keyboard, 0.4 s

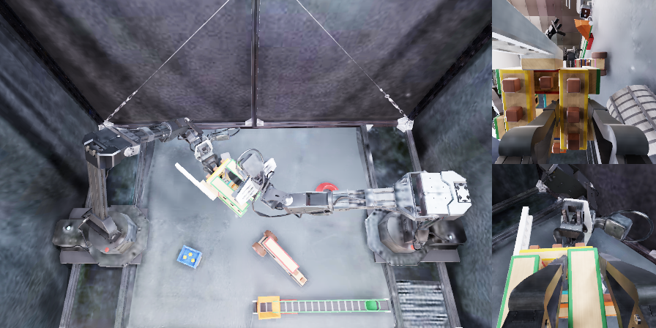R -54 813 347, -69 36 63, 66 -4 75, 31. L -103 914 349, 58 13 -80, -7 99 11, 31. Camera 1056, -2 92 40, 100 2 0

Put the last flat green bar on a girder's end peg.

R> a1 f1 w1 x31 L> x31
